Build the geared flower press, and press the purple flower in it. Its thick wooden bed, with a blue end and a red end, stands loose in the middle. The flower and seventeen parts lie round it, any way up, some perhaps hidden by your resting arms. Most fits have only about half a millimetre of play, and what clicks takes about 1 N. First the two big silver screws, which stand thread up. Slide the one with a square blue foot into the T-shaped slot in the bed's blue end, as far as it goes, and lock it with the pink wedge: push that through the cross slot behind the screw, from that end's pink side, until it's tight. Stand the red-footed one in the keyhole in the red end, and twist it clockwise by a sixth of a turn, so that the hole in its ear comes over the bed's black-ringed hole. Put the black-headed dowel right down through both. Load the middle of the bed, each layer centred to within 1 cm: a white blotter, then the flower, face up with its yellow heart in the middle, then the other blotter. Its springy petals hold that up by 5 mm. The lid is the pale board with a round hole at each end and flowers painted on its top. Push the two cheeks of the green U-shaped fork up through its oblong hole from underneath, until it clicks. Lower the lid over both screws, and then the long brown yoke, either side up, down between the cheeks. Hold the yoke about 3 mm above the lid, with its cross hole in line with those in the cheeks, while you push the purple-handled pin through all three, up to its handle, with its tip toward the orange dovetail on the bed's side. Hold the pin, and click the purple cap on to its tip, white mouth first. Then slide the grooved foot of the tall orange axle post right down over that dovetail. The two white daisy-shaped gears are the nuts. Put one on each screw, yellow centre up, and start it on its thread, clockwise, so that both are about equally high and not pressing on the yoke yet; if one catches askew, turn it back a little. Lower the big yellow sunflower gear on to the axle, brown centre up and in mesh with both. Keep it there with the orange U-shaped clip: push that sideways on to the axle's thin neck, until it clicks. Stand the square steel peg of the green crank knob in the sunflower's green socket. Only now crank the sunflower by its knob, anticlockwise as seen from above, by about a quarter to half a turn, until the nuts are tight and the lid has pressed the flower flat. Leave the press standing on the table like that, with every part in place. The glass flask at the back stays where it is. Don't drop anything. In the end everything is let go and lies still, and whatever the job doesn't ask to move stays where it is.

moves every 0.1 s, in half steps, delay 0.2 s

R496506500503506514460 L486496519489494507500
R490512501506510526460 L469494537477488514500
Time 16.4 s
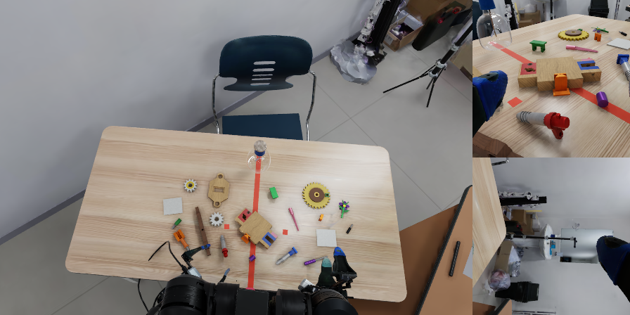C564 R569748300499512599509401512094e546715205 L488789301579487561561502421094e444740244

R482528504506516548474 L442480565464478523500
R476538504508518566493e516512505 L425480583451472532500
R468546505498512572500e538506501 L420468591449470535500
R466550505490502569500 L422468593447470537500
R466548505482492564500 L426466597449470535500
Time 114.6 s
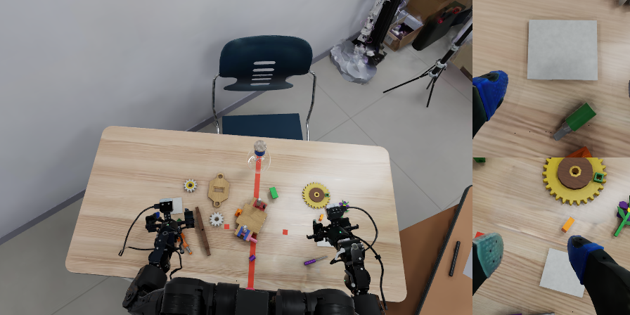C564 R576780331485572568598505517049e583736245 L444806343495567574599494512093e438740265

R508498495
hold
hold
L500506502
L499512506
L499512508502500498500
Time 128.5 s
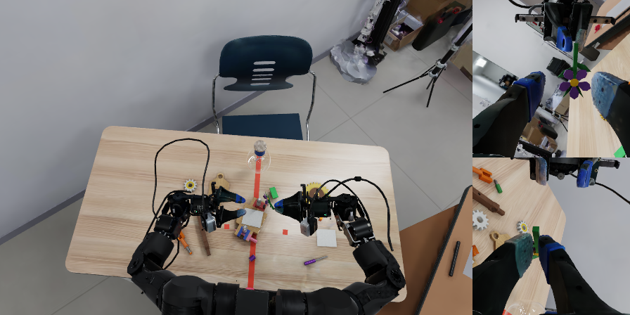C564 R524745332402518500485418556004e591724276 L508747334599490486501582443037e440735285

R494492501
R500496504
R502498504
R502498504
hold
hold
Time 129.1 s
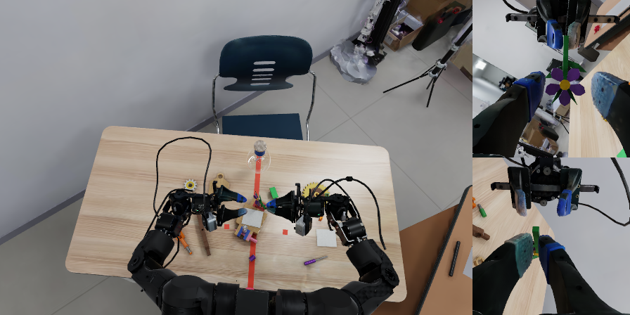C564 R521743331401511499490418556004e589726277 L508747334599490486501583444037e440735286

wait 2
L510500499500496502489
L518498498500496504489
L518498496500498502493
L510500497498498502500
L512500497
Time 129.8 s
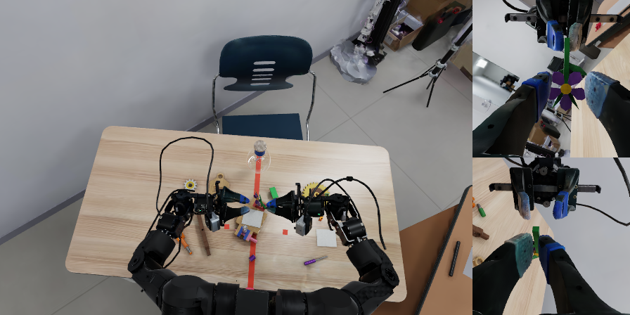C564 R521742331401511499490418556004e589726277 L510746334599491488501583445026e440735286

L514500497
L516500497
L516500497
L510500497
L504502498
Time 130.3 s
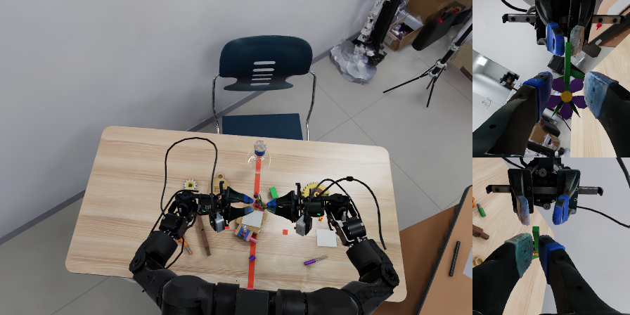C564 R521742331401511499490418556004e589726277 L513746334599491489501583444025e441736286

hold
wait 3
L510504497500498504500
L518504498501496506500
L518502496501498506500
L516502497500498504500
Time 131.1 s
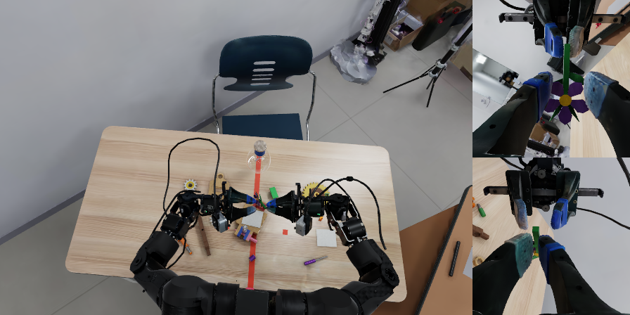C564 R521742331401511499490418556004e589726277 L515746334599494491500583444025e441736286

L514500499
L516498499
L516496499
L510498499500500500475
L504500500500500500475
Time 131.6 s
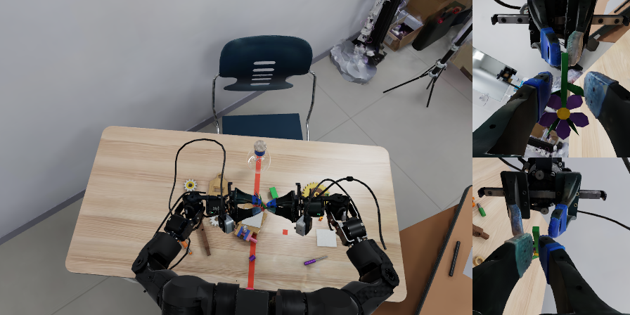C564 R521742331401511499490418556004e589726277 L519746334600495492499583444025e442737286

L500500500500500502488
hold
hold
hold
hold
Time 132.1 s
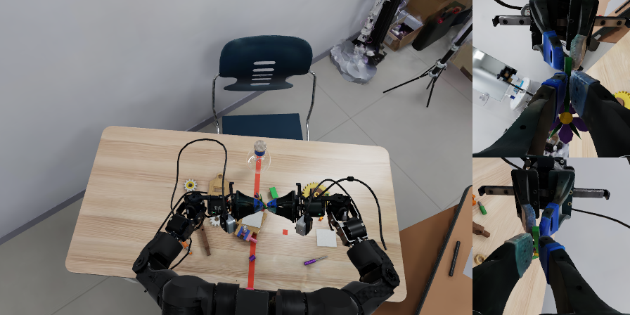C564 R522743331401512499490418556004e589726277 L519746334600495492499583444004e442737286

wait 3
R500500500498500500518
R500500500498500500518
R500500500500500500513
L500496502
hold
hold
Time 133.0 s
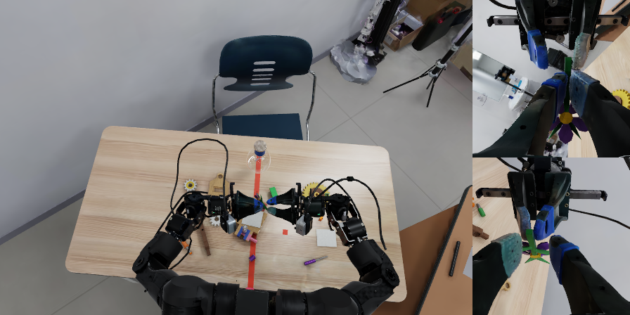C564 R521742331401511499491418557021e589726277 L519746334600497491498583444004e442737286

hold
hold
hold
R518498500
R534496499
R534496503
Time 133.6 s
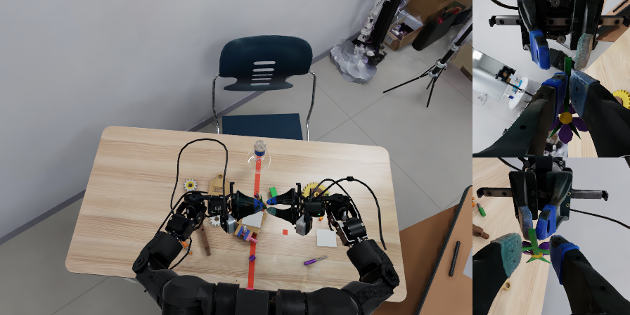C564 R522742331401511498490418557021e590725277 L519746334600496492498583444004e442737286

R528496504
R524496502
R524498502
R520498502
R518496502502502498500
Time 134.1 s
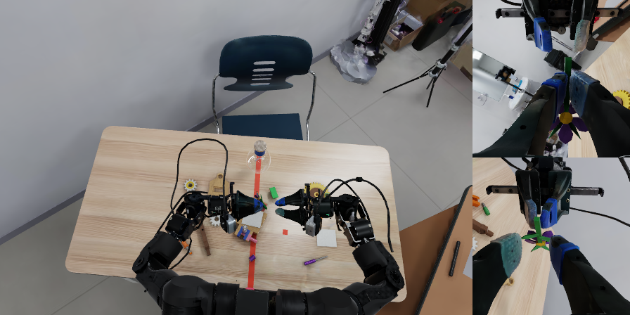C564 R528742330401511498490419557021e591724276 L519746334600496492498583444004e442737286

R518496502
R518496502
R514498503
R508498503
R504498502
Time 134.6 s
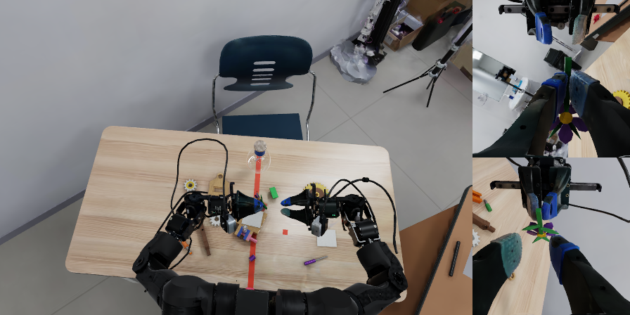C564 R532741330401512499490418557021e592723275 L519746334600496492498583444004e442737286

R504498502
R504498502
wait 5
R510508499492510501529 L498516504490492505497
R520516500482518502529 L499534510479484512497
R538534499468534503516 L501562514462472523497
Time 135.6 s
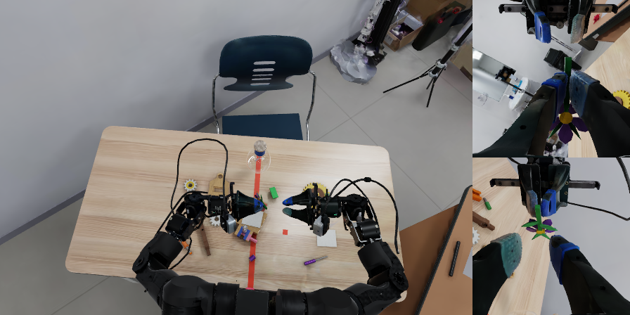C564 R534741331401512502492418557033e594722273 L519747334600497494499582442004e442737285

R550542498458548504500 L502578520450462530497
R556550493452554502500 L502586518447460533497
R550548494454556504500 L503586516447460531497e507510485
R547550492452556504500 L505584516448458531497e514510497
R549552492452556504500 L503588514447460535497
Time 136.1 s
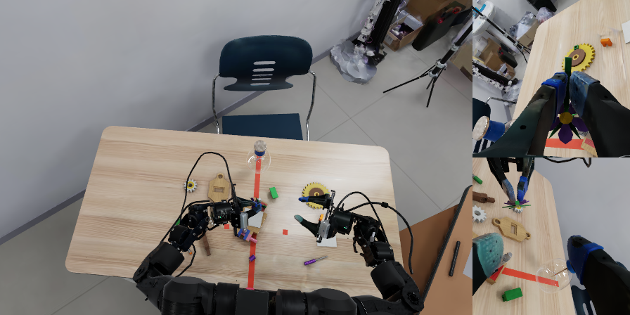C564 R547750332410515540525442578049e598717261 L518767337594527522506550413004e445741280

R549552492452556504500 L508580517448458531497
R549552490450556504500 L512576521448458529497
R549552488450556504500 L512580521446458529497e560510541
R547550490452554502500 L514578525448458529497e565500552
R545550490452554504500 L510574523458466528497
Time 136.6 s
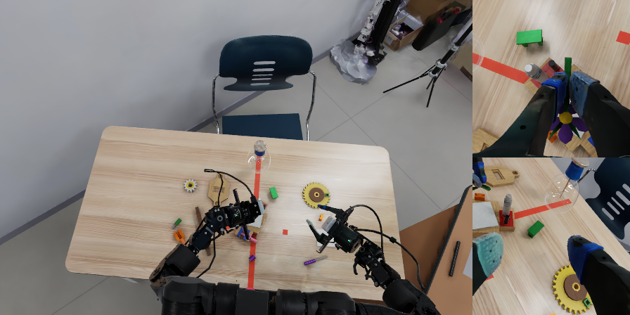C564 R562762331440537571568477569049e602708252 L517788339568567531534509406004e455745282

R545548490452556504500 L512570519466472521497
R545548492452556506500 L513552511477484512497
R544544496456556506500 L511536507489490507497
R532530499468544505500e492538497 L507514505496496504497
R520522498476530506500e490536497 L502504502
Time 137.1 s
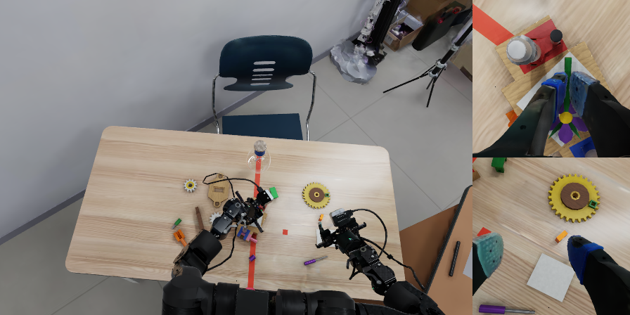C564 R576775329479568571596500528049e602707252 L519803341549584522553492416004e468744291

R510514497488516503500 Le493494511
R499510494494504503500 Le493494509
R495506494 L494500505
R495506494 L491500507
R496504496 L496500502
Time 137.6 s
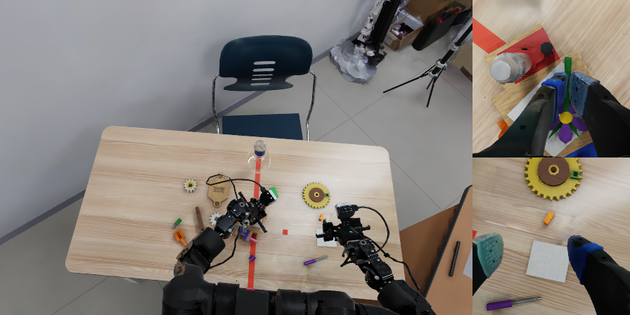C564 R578776330487573567599504515049e601711252 L521804341548585521553492415004e470743292

R496504496
R496504496
R498502498
hold
hold
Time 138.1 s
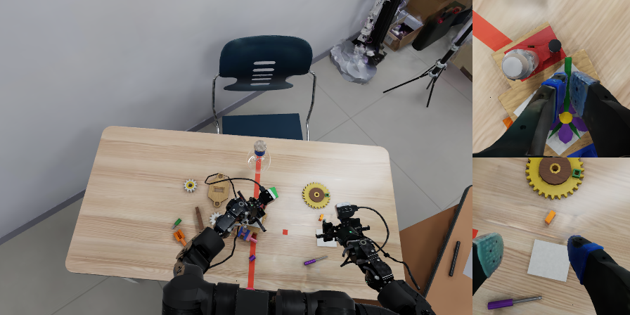C564 R578776330486573567599505515049e601711252 L520803341548585522553492416004e469743292

L498506500
L496512500
L496512500
L500506500
hold
hold
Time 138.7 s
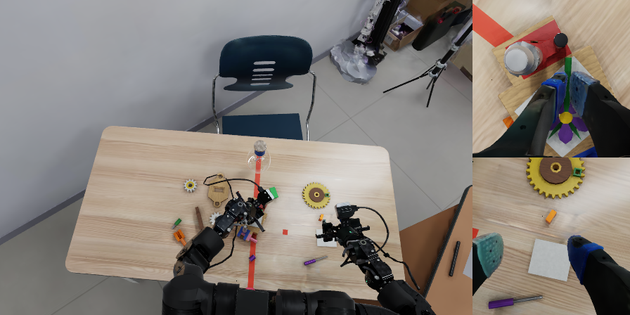C564 R578776330486573567599505515049e601712252 L519805342548585522554492416004e469743292

hold
R503522486502504500540 L502502498500502500514
R507544471504508500540 L500502498500502500509
R515582446504516500530 L502500498500500500505
R521602438506522499512
